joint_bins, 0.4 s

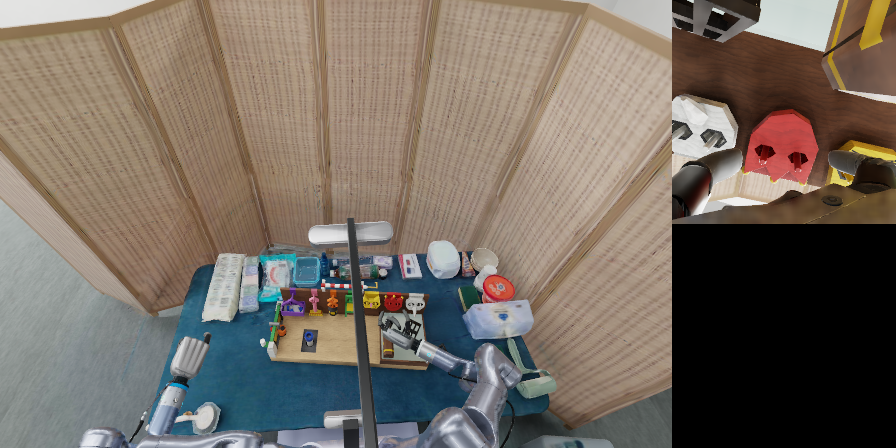R joints 41 -90 -6 -59 -109 76 -97, 459 -193 164, 98 -14 -16, 10 96 -24, 67, tips -16 86 133, -23 145 135, -28 81 85, -45 82 78, -63 85 72. L joints -2 -45 -2 -102 94 85 42, 320 464 250, 47 22 -85, 84 -41 36, 90, tips 0 72 141, 10 153 148, 16 84 79, 34 90 74, 51 88 66. Camera -105 22 1252, 69 -2 -73, -5 -100 -2

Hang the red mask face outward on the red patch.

131 124 129 141 128 129 138 181 128 128 128 128 128 128 128 128 128 128 128 128 128 128 128 128 128 128 128 128 128 128 240 128 128 128 128 128 128 128 128 128 128 128 128 128 128 128
